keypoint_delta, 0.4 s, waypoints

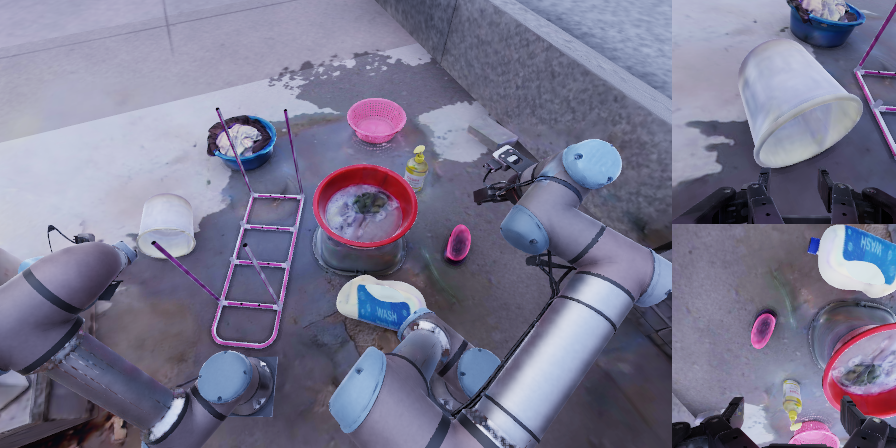R 385 640 483, -1 89 46, -100 0 -2, 88. L -789 1010 541, 18 79 59, 98 -13 -13, 48. Camera 1215, -2 84 54, 100 3 0

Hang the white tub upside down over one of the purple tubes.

L482603502463465555481490506
